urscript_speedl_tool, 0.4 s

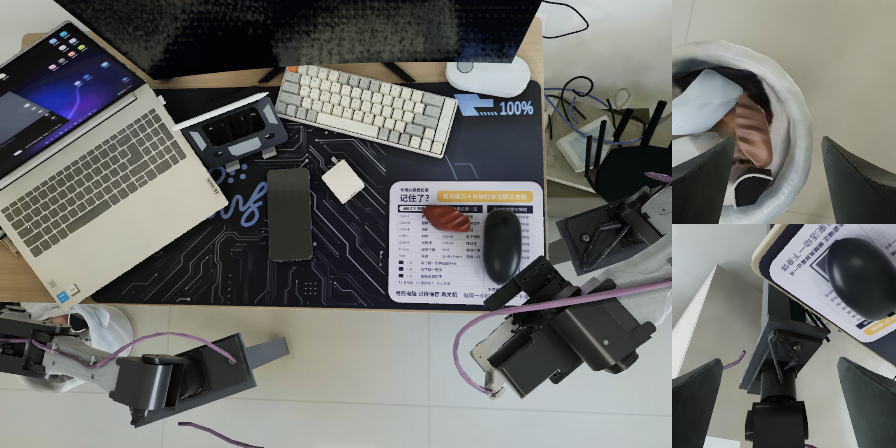R 216 847 5, 0 100 3, -63 -2 77, 86. L -971 1329 -41, -72 69 -6, -19 -11 98, 66. Camera 1724, -11 98 14, 99 12 0

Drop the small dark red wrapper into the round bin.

speedl(in_tool([0.000, 0.000, 0.000, 0.00, 0.00, 0.00]), a=5) # right
rq_move(1) # right
speedl(in_tool([0.001, 0.001, -0.001, 0.00, 0.00, 0.00]), a=5) # left
rq_move(63) # left
